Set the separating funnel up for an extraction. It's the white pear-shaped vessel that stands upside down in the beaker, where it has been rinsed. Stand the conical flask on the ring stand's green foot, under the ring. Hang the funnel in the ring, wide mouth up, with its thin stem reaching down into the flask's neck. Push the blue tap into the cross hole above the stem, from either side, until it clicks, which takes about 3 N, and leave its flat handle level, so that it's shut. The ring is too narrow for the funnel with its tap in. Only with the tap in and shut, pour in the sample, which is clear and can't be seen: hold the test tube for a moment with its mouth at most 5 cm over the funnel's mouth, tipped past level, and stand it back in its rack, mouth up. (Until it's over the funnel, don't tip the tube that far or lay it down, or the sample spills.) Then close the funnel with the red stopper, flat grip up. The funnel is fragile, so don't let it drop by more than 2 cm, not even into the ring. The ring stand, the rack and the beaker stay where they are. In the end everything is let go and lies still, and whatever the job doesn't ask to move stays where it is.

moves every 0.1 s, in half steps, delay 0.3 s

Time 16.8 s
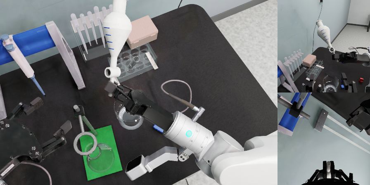C567 R485602298416473546489425435008e620612268 L467592284559522578580498440063e415614163

R496504498565504487492 L544420520515502491500
R496502498565504487492 L539432515512502492500
R498500499547504493492 L528454510507502494500
R499500502530502496492 L519470506504502495500
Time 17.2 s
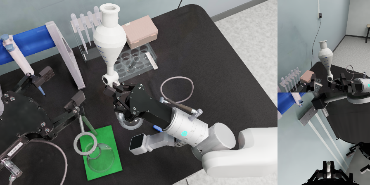C567 R485603297414462534482460410008e619612269 L475577288560511579579498439058e418619176

R497498497514500498492 L506488505
R498498499 L504496502e496494500
R499498497 L499500502e493492497
R499496497
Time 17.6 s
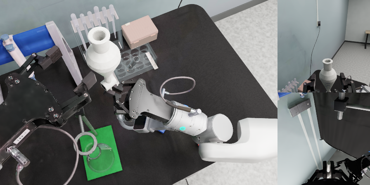C567 R484603297412458522478496402008e618610270 L481567291562503579579499438058e420619185

R499496497
R499496497
R499498497
hold
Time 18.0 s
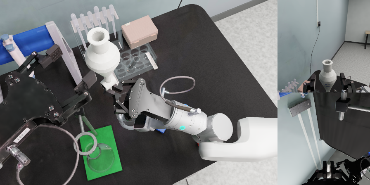C567 R484603297412458522478496403008e618610270 L481566291562503579579498438058e419619185

L507500508500500500495
L515500515500500500495
L522502525502500501494
L524502530
L527500532502500501494
L527498532
L523500526500500500495
